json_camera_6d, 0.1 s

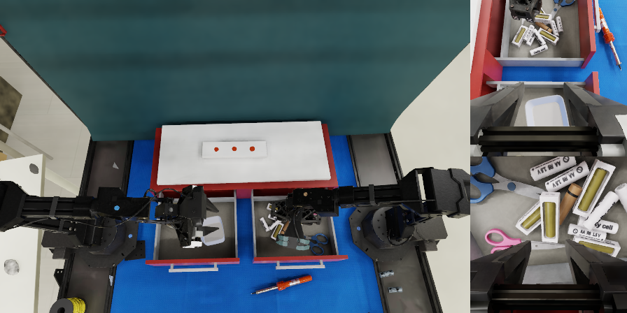R 196 207 937, 11 45 89, -97 -13 19, 36. L -54 172 766, 74 25 62, 4 91 -40, 41. Camera 1012, 0 -41 -91
{"right": {"position": [0.196, 0.207, 0.937], "rotation": [-0.196, 0.884, -0.424, -0.974, -0.126, 0.187], "gripper": 0.036}, "left": {"position": [-0.054, 0.172, 0.766], "rotation": [0.666, -0.323, -0.672, 0.035, 0.914, -0.405], "gripper": 0.041}}

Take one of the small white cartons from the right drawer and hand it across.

{"right": {"position": [0.196, 0.213, 0.947], "rotation": [-0.200, 0.883, -0.424, -0.972, -0.124, 0.201], "gripper": 0.035}, "left": {"position": [-0.054, 0.172, 0.766], "rotation": [0.666, -0.323, -0.672, 0.035, 0.914, -0.404], "gripper": 0.040}}
